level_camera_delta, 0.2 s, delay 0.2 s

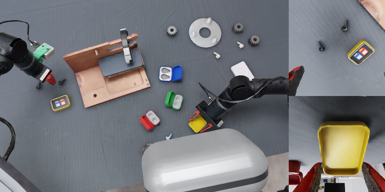R 196 986 135, -46 79 -40, 66 0 -75, 47. L -359 870 293, 0 100 0, 86 0 -51, 98. Camera 1024, 0 97 25, 100 0 0

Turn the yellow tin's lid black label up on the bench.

R507515505510500490498 L500500500500500500501
